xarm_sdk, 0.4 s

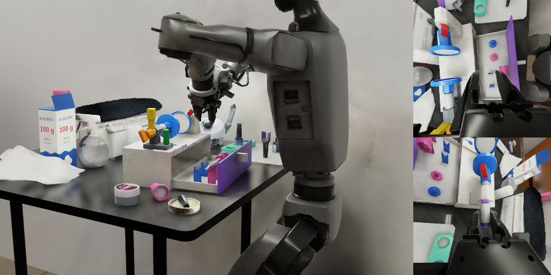R 324 -144 146, 31 64 -70, 86 14 50, 16. L 221 23 148, 21 -50 -84, -98 -7 -20, 28. Camera -322 1008 340, 47 -86 -21, -88 -48 1
right.set_servo_cartesian([324.2, -143.6, 146.4, 144.7, -30.3, 118.8])
right.set_gripper_position(171)
left.set_servo_cartesian([220.6, 23.5, 148.3, -166.7, -30.0, -92.9])
left.set_gripper_position(286)

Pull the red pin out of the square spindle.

right.set_servo_cartesian([328.3, -142.3, 149.9, 144.1, -30.7, 118.5])
right.set_gripper_position(139)
left.set_servo_cartesian([295.3, -21.9, 178.3, -141.0, -43.5, -111.5])
left.set_gripper_position(295)
